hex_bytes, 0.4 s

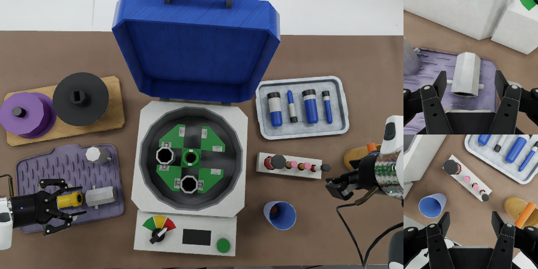R 327 580 3, 0 100 0, 83 0 56, 67. L -322 750 -70, 72 68 11, 29 -15 -95, 67. Camera 851, 2 99 16, 100 -2 0

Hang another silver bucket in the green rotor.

8008008008008008003CC76E80384981B8079033D5
